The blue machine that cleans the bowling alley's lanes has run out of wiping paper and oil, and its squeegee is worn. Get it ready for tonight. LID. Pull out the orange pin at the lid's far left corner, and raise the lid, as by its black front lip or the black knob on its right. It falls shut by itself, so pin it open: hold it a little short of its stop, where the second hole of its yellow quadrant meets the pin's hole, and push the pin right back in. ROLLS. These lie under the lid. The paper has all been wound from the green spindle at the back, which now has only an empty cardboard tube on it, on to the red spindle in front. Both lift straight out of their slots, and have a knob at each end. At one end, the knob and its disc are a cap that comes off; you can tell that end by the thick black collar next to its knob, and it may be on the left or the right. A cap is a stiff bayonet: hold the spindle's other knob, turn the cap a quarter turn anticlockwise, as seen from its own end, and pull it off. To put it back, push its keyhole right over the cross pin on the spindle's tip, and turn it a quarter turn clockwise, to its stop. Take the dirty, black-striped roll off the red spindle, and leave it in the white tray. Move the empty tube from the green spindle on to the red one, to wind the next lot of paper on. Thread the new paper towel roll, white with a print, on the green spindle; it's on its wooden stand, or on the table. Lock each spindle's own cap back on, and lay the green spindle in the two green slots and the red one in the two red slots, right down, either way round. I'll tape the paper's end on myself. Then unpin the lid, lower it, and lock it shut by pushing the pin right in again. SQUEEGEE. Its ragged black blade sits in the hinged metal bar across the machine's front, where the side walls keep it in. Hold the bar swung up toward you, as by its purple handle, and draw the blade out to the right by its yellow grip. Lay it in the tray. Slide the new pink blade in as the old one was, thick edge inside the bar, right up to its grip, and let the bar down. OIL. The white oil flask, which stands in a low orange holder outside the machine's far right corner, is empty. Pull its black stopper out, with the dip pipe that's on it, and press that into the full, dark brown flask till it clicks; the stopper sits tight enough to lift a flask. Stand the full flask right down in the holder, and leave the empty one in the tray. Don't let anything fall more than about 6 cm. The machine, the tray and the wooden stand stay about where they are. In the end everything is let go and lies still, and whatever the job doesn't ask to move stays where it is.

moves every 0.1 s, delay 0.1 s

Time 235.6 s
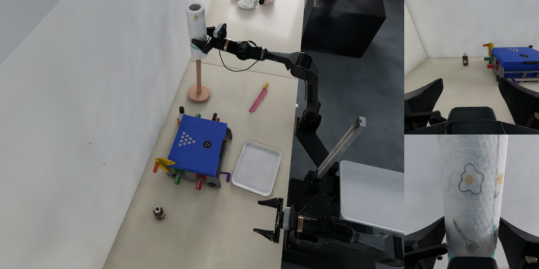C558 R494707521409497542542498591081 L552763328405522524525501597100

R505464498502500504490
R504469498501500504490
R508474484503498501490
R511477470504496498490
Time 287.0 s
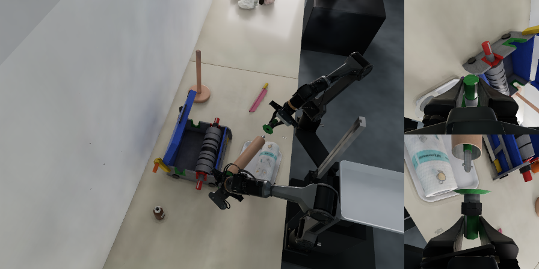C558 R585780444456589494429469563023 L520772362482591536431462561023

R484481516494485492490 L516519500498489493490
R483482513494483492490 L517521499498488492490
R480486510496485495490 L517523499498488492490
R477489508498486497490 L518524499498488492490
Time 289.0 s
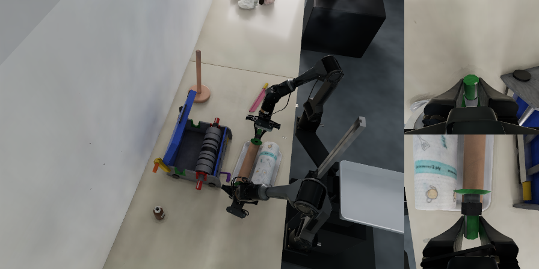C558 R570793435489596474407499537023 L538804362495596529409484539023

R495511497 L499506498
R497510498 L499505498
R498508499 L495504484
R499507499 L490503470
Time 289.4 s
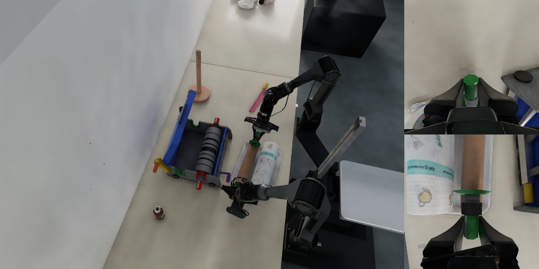C558 R568795434487595472407498536023 L538804361495596529410483539023

R499507499 L491503472
R499507499 L490501469
R499507499 L490500465
R500507499 L487499458498501498490
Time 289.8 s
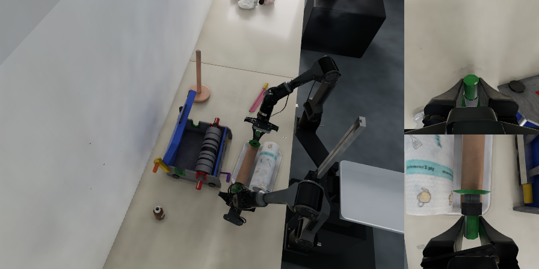C558 R568795434487595472407498537023 L534805353493596528410482539023

R500506500 L487497458
R501505500 L485495458497502499490
R501503500 L484495458497502500490
R501502500 L485493457496502501490
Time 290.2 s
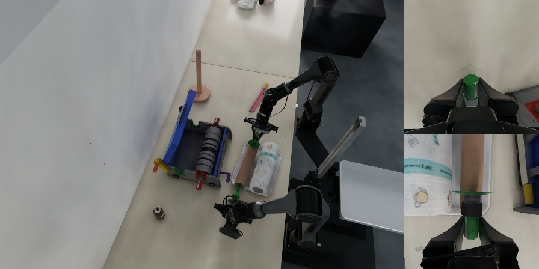C558 R567796434486595472407498537023 L529803340493596527409483538023

L485491457495502501490
L485489457495502501490
L485487457495502501490
L486486457495502501490
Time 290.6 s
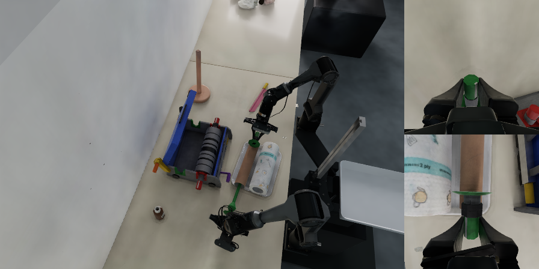C558 R567797434487595472407498537023 L524800327491597523409482539023

L487487458494502500490
L487490458496502499490
L486493456497502499490
L487495458
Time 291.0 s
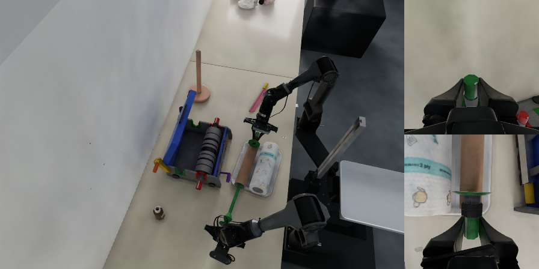C558 R567797434487595472407498537023 L518796314490598519410482540023

R501496500 L488495460
R502492500 L489495462
R501486500 L490496465
R501480500 L491496467
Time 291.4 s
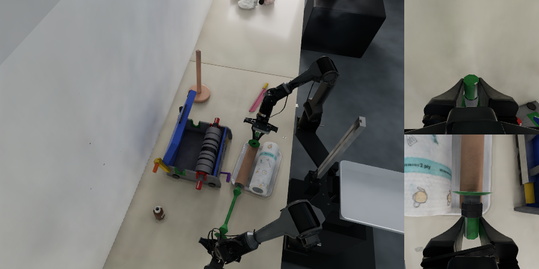C558 R568797434487595472407499538023 L513794302489598519410482540023

R508473502501499502490 L492496468
R511466504502500506490 L492496468
R519465506503500509490 L505497471
R527469509504500509490 L519499474500501498490
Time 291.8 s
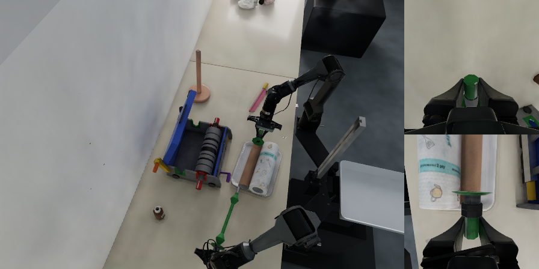C558 R573792435488596474407498537023 L510792293489598519410482540023

R530477510504500509490 L531501481
R527483510504501509490 L535502486501500498490
R521488508503501509490 L532502491
R512489506502501508490 L522501493
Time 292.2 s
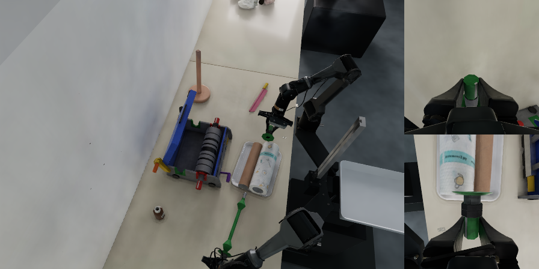C558 R583787438482596478407491536023 L518793287491598520410484540023

R508490505502501507490 L517500495
R507490504501501506490 L514500495
R506490504501501506490 L514500495500500500490
R505491503501501505490 L512500495
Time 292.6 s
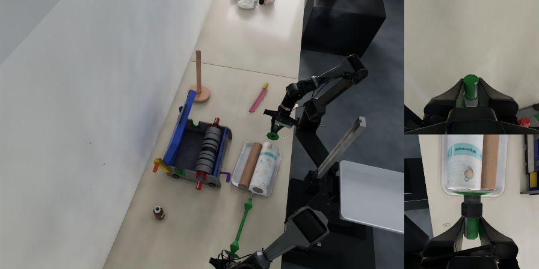C558 R589787439479596480408487536023 L524793286492597521410484541023

R504491503501501505490 L510500495
R503491503501501505490 L510500496
R503490503501501505490 L510500495500500500490
R503490502500500505490 L509500495
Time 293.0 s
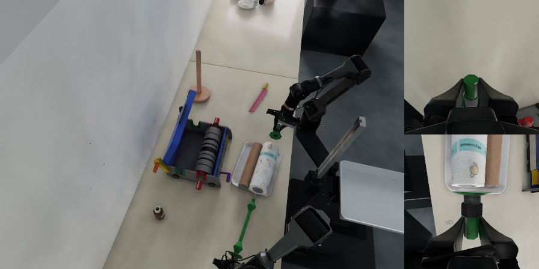C558 R592787440478596481408486536023 L527793286493597522410484541023

R500491502500500505490 L506500496
R498491501500501504490 L504500497
R496491501500501504490 L502499497
R495491500499501504490 L502499497
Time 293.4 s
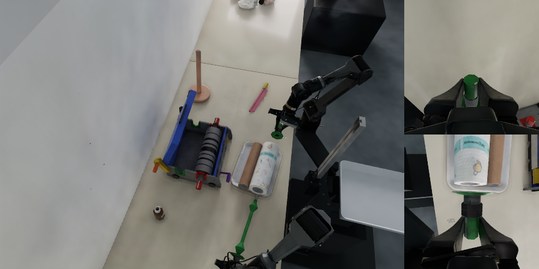C558 R593787440477596482408485536023 L529794285493597522410484541023

R495490501499500505490 L501499497
R495490501500500505490 L501500497
R495492500500500503490 L501500498
R496495500
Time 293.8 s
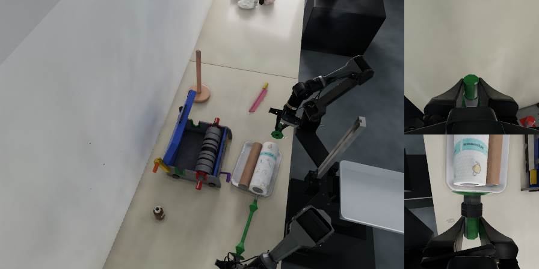C558 R593786440476595482408483535023 L529793285493597522410484541023

R496495500
R497497500
R498498500
hold
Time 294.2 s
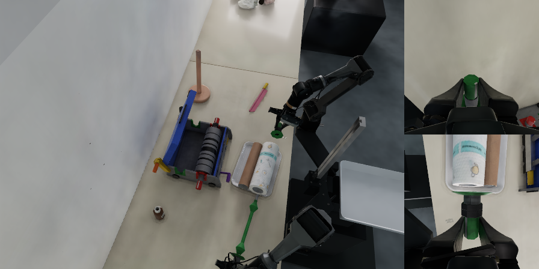C558 R592784440475595482408482535023 L529793285493597522410484541023

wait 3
R497511498500501501490 L501500505
R495521496 L502500510501499500490
R493524492 L504501517
R493524488 L505501522
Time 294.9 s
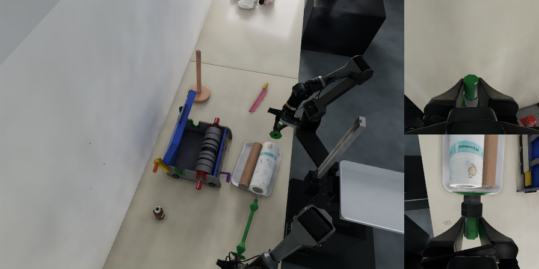C558 R591787440472594482409480536023 L530793286492597522410484540023

R496516491 L507503529
R498510495 L509504533
R501507499 L510504535
R503506500 L511504535
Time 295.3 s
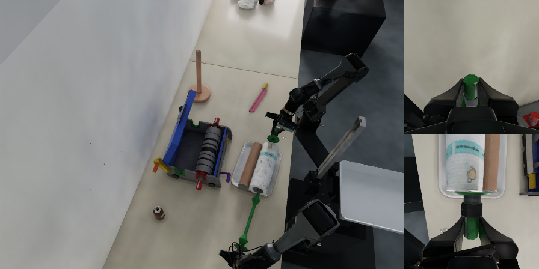C558 R589790437472594482409480537023 L534794296493597522410484541023

R503506500 L511503536
R503506500 L512503537
R502504500 L513505539502498500490
R501502500 L514508541503499499490
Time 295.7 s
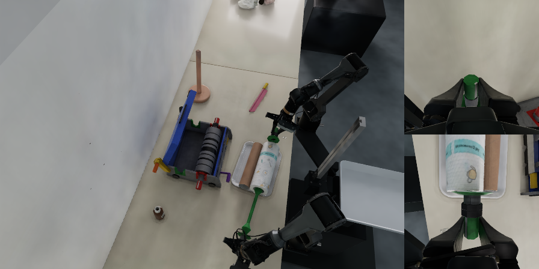C558 R589791437472594482409480537023 L538795306492597522410484540023

L512508537504499499490
L512508537504499499490
L513509539504499499490
L514510541504498498490
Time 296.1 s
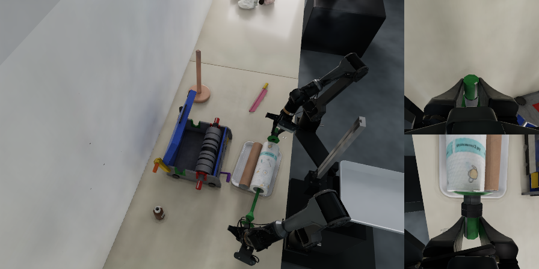C558 R589791437472594482409480537023 L543798318493597525410483540023

L515509542504498498490
L515507542504498498490
L515506543503498499490
L510503530
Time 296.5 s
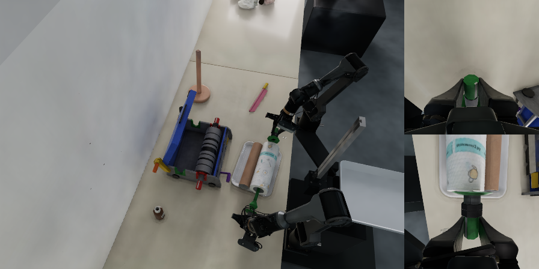C558 R589791437472594482409480537023 L549801333495596529410484539023

L510502530
L512502534502499499490
L510502528
L511502528
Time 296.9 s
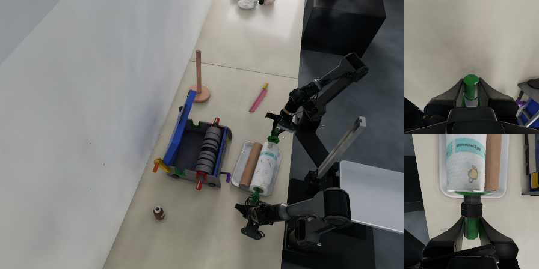C558 R589791437472594482409480537023 L552801342495595530410483539023

L511501531
L513501536
L514501537
L511502525
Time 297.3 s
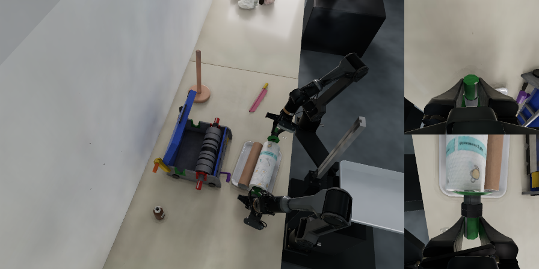C558 R589792437472595482409480536023 L555802352495595531409482539023

L504502513
R501492502 L501494505
R502485505 L501486504
R504479506 L501479504
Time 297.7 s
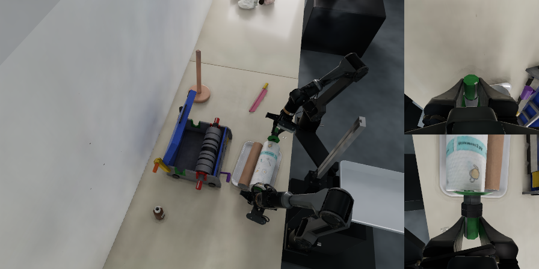C558 R590791438473595483409481536023 L557801355495595531409483537023

R503474507499500500490 L501475504
R504472508 L500473503
R504472509 L499472503
R505471509499500501490 L496470503
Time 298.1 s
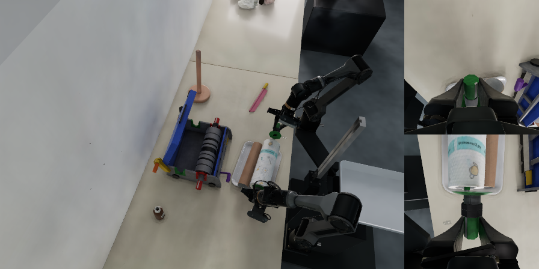C558 R591784440474595482409482537023 L558794356495595530409483538023

R505471508499501501490 L493469503500501501490
R505473507498503501490 L488469503501503503490
R505474507498504501490 L483470503501504504490
R504479506498506501490 L476472504501506505490
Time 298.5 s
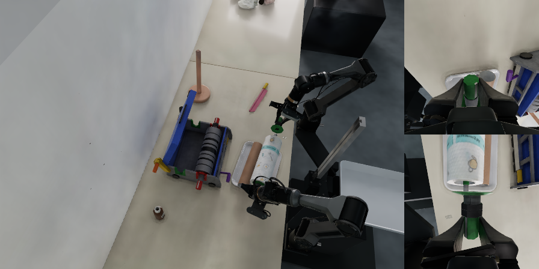C558 R592776443473595482410481539023 L556786356494595531410481540023

R503484505498507501490 L471474504501508507490
R502492502497508502490 L467478504501510508490
R500498500497509503490 L464482504501511508490
R499502496496510503490 L463483505501511508490
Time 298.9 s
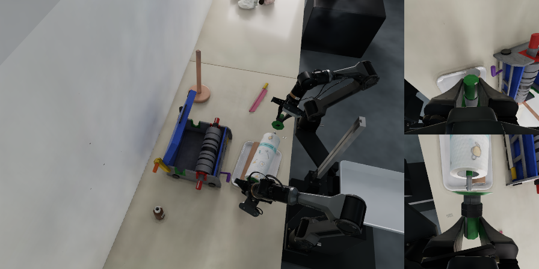C558 R592772444470594482413481545023 L546778357489594533416473547023

R497507493496511503490 L462483506502510508490
R495509490498511506490 L463483507502510508490
R492509488501511510490 L463482507503510508490
R490510486502512513490 L463482508503510507490
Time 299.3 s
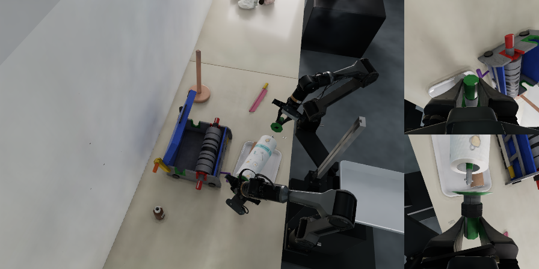C558 R592775441466592482419481555023 L534774358483592535426465557023

R487509485503513514490 L463482508503510507490
R485509485503513514490 L464483508502510507490
R485508487503513514490 L467484507502509507490
R488506491503510510490 L475487506502507505490
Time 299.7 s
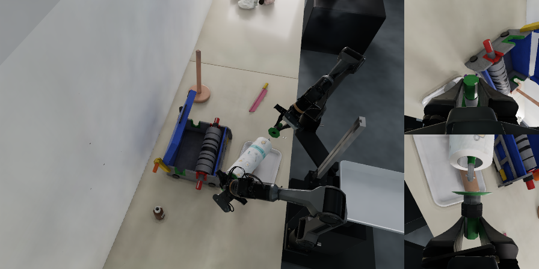C558 R589779436452587491429467563023 L522769359479590538436457564023

R488505493503508509490 L480489505502506504490
R489504495503506508490 L483490505503505503490
R491505496504506508490 L484491505503504503490
R492504498504506507490 L485491506502503502490
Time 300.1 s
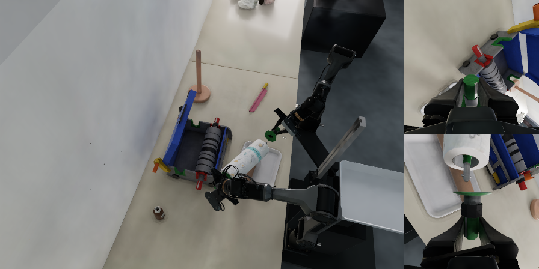C558 R585780432444582497438460568023 L515766359476588541444453569023

R494502501503505505490 L490493505
R494502502504504505490 L491493505502502500490
R494502502504504505490 L492494504
R493502501505504506490 L491493504502502501490
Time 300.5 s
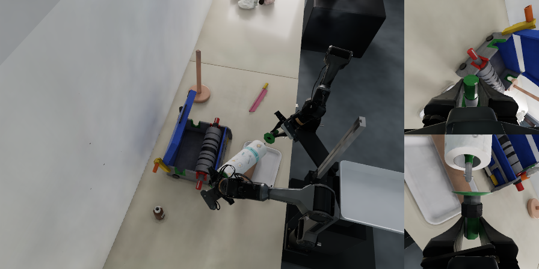C558 R584782430439580501443456570023 L512765360476588542448452570023

R493502501505504506490 L491493505502502501490
R493501501505504506490 L491493505502502501490
R495500503504503504490 L494494505
R495497504502502503490 L496495504
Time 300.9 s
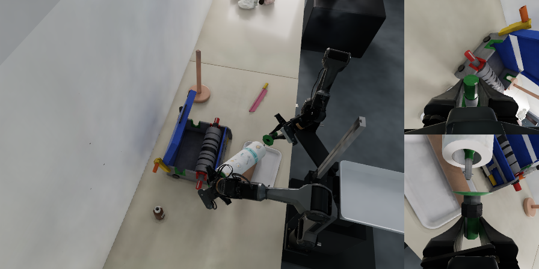C558 R583784429437577505447452569023 L510764360475587542450451572023

R496496504502501503490 L498496504
R496497504502501503490 L498496504
R496497504502501502490 L499496504
R497497504 L499497504
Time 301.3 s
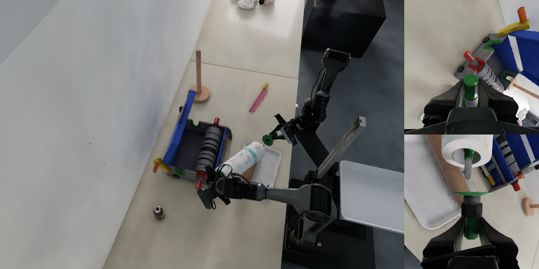C558 R582784429436577506448451570023 L509764360475587543451451572023

R498497504 L499497503
R498498502 L499498502
R498498501
R499499499
